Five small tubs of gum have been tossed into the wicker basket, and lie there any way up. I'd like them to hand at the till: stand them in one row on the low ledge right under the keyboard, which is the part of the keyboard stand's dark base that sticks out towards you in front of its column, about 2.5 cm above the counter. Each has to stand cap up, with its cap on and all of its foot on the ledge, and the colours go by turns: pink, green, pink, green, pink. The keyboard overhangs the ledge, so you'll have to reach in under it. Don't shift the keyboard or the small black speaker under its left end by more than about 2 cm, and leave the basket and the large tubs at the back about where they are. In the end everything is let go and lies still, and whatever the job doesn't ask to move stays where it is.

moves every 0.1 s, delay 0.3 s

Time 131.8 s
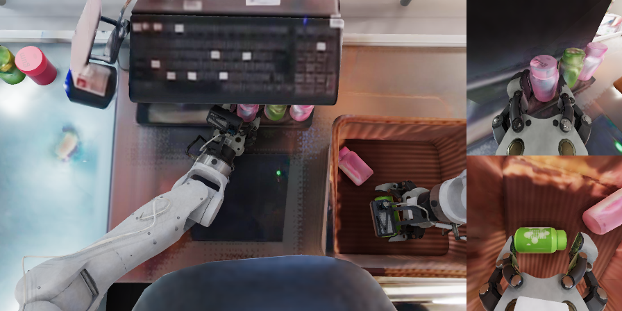C576 R583738279458591495487499599107e633625228 L510727341545506589589501455051e425690238

R501501500500500500474e498496504
R501501500500500500474e498496504
R501501499
R501501499
R501501499
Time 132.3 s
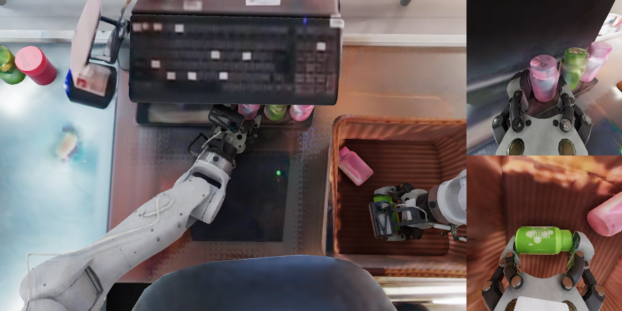C576 R583739278458591494487500599097e632624231 L510727343545506589589501455051e427690239

R501501499
R501501499
R501501499
hold
R501498500 L500500500501500500514
R501495500 L499500501501500500507
R497484501501501501490
R493475503503501503490e500483491
R486463508506500505490e498475489 L498501498
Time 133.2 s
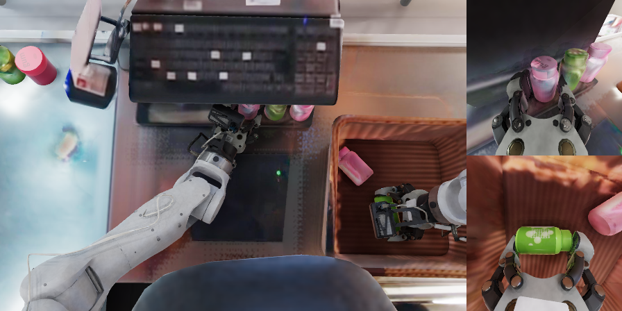C576 R584739278459591494487501599097e632622231 L510727343545505589589501455056e427690239

R486455509507499505490 L497501496
R478447512510500508490 L493499487499500500500
R475445513512500510490 L490497479
R471444514512500510490 L487492467495502500500
R469445514512500510490 L486487459491504500500
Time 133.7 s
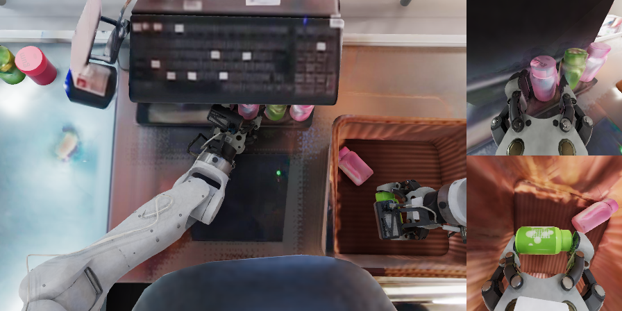C576 R580727278454589499487495599097e632615226 L510727342545505589589501455058e427690238

R465447515513500510490 L486476453486507499507
R464450515512500509490 L489470448482509499507
R459457515512499510490 L495459452480510499505e457475484
R455463517513499511490 L501453457478511498500e468476491
R449473517514500513490 L510444465478511497500
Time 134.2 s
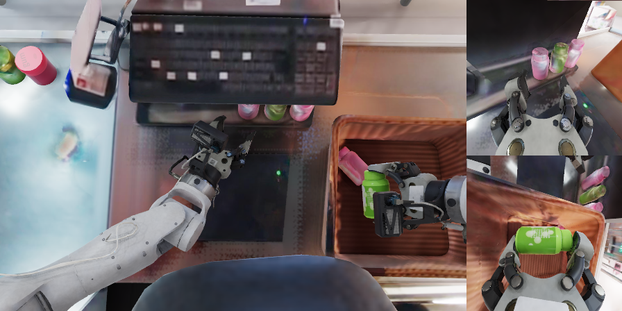C576 R563698286438576518492471595097e629604216 L503719323551520584586492450062e407685231

R445479518515499514490 L515442470478511499500
R444489515514499515490e518579514 L520438476480511499500
R445494515513499515490e505546532 L522439479481510498500
R453496511510500515490 L521447484484509498500e520495533
R458503507508498510490e482482552 L518457488487507498500e521496529
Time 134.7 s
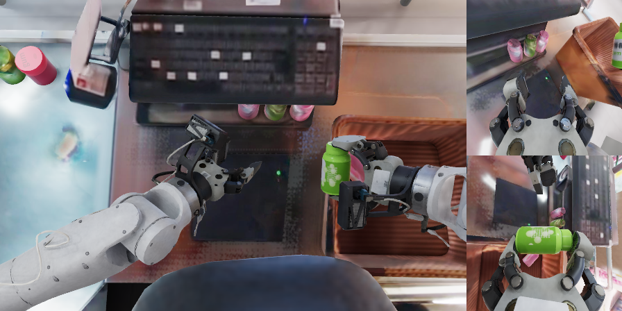C576 R540684296426557535499446584097e632612218 L507697302565551556575467443064e395674232

R471509500504497505490 L511472494492504499500
R483507499502498502490 L507482496496503500500
R492502500 L502493498
R496500499 L501497500
R499498500
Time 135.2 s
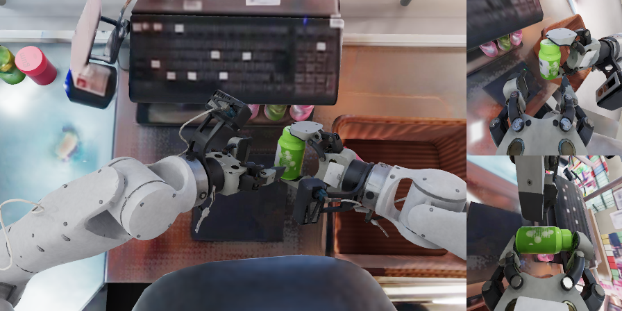C576 R522682302417536544511434574097e630619234 L515676295572561534567451444064e402670246

R499498501
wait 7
L505505502
L510510505
L516516508500500499500
L520518509
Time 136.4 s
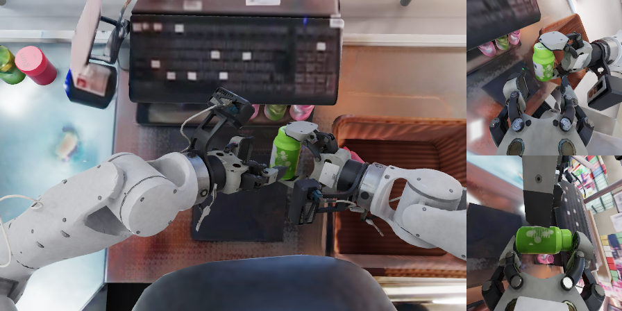C576 R520682302417535543510433574097e629619236 L516675295572561532567450445064e404669248

L518517506
L514512505
L507507503500500500468
L502503501500500500468
L500501500500500500480
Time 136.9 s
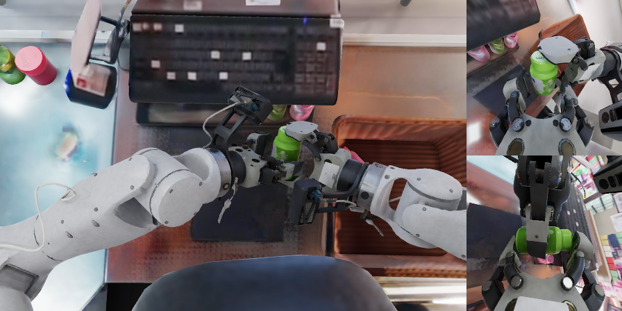C576 R520682302417535543510433574097e629619236 L524682298573561532567450445064e409672250

L501500499500500500483
L501500499500500500483
L501500500500500500483
R500500499500500500514
R500499499500500500511
R502499498500500500508
